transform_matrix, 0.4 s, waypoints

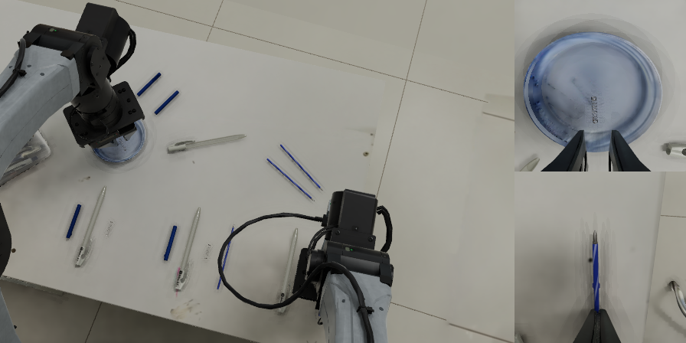R 247 -185 17, 8 0 -100, -1 -100 0, 2. L 395 185 44, -1 0 -100, 66 -75 0, 17. Camera 134 -104 812, 31 7 -95, 22 -97 0
right matrix: 0.997 -0.006 0.080 0.247 -0.006 -1.000 0.000 -0.185 0.080 -0.001 -0.997 0.017; gripper: 0.002
left matrix: 0.753 0.658 -0.009 0.395 0.658 -0.753 -0.004 0.185 -0.010 -0.003 -1.000 0.044; gripper: 0.017

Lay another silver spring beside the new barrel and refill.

right gripper: 0.000
left matrix: 0.730 0.683 -0.009 0.393 0.683 -0.731 -0.004 0.187 -0.009 -0.003 -1.000 0.017; gripper: 0.018
